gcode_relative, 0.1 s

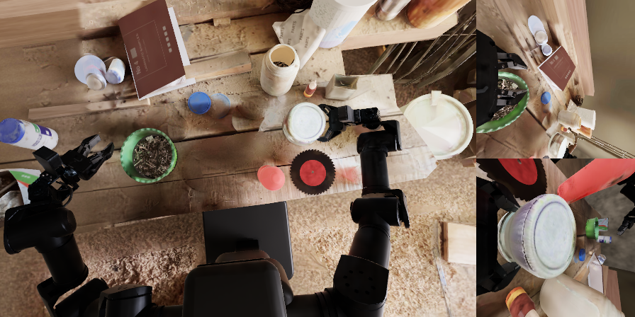R 451 -319 19, 4 82 -57, 100 -5 1, 102. L 432 396 222, 70 -47 -53, -56 -83 0, 46. Camera 287 -45 940, 7 3 -100, -10 -99 -4

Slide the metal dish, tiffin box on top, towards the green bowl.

T1 G91 G1 X-1.5 Y14.0 Z-0.7 A0.2 B0.0 C0.4 S100.8
T2 G91 G1 X0.0 Y0.0 Z0.0 A0.0 B0.0 C0.0 S46.2
